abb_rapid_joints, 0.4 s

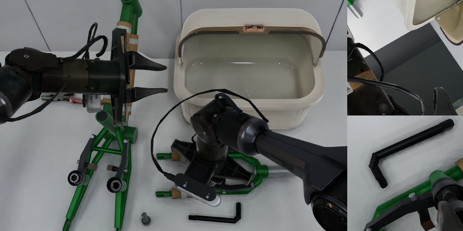R joints 41 123 -89 -2 60 -111, 313 -32 94, -2 2 -100, 45 89 0, 20. L joints -9 104 -79 -73 57 -45, 409 61 310, 26 -86 -44, 87 2 50, 33. Camera -13 -8 852, 54 6 -84, 3 -100 -5
T_ROB_R: MoveAbsJ [41.4,123.4,-89.4,-1.7,60.1,-110.8], vmax, fine, tool0;
T_ROB_R: g_MoveTo 19.6;
T_ROB_L: MoveAbsJ [-9.2,103.8,-78.5,-72.9,57.1,-45.1], vmax, fine, tool0;
T_ROB_L: g_MoveTo 33.3;

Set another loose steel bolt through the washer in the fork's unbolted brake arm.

T_ROB_R: MoveAbsJ [41.1,124.6,-88.3,-1.7,57.8,-110.9], vmax, fine, tool0;
T_ROB_R: g_MoveTo 0.0;
T_ROB_L: g_MoveTo 33.7;
